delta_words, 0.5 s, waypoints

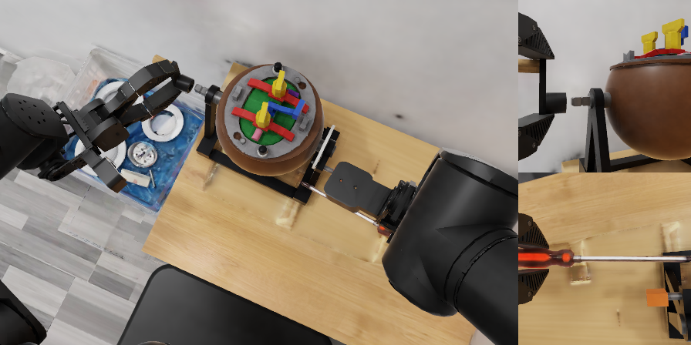R 233 718 57, 19 98 -5, 51 -5 86, 25. L -147 724 338, 79 0 61, -1 100 0, 67. Camera 884, 0 97 23, 100 0 0

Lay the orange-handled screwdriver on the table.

R left 56 down 126 near 22 ccw 7 tipleft 5 close 25 L right 0 tipaway 0 close 41
